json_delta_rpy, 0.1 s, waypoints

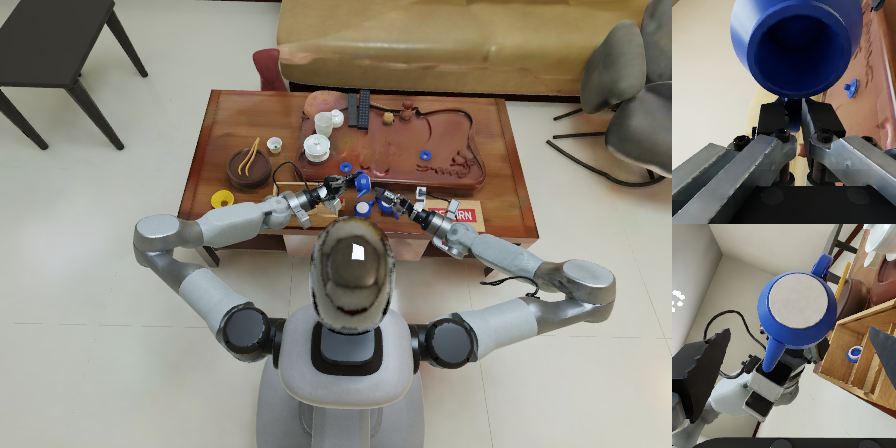R 480 -85 196, 47 88 9, 36 -9 -93, 85. L 540 -33 192, 48 -87 9, -15 -18 -97, 9. Camera -157 22 1176, 47 1 -88, 4 -100 1

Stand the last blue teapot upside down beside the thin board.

{"right": {"position": {"x": 12.2, "y": 21.5, "z": 2.8}, "rotation": {"roll": -0.6, "pitch": -0.6, "yaw": 0.5}}, "left": {"position": {"x": -0.4, "y": -0.2, "z": 0.4}, "rotation": {"roll": 0.1, "pitch": -0.1, "yaw": 0.0}, "grip": 0.00}}
